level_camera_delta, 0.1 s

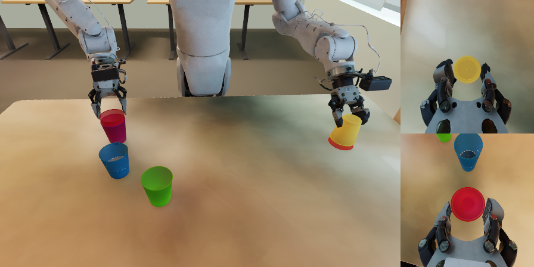R -271 409 609, 21 71 -67, -95 0 -30, 74. L 469 428 597, 12 70 -70, -99 1 -17, 59. Camera 509, 0 62 78, 100 -1 0

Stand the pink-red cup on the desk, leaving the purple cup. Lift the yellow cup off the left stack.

R500492499500500500487 L500492500500500500486
